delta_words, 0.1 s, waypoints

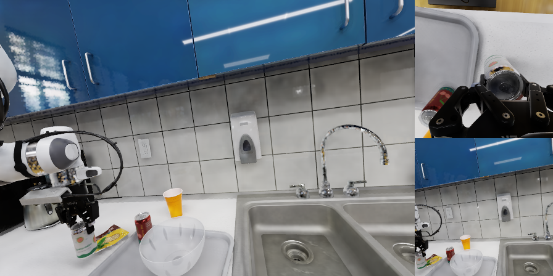R -460 303 507, 2 100 -1, -99 2 15, 58. Camera 430, -2 11 99, 99 14 0

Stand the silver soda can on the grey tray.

R right 40 up 11 near 27 tipaway 1 cw 2 tipleft 1 close 40
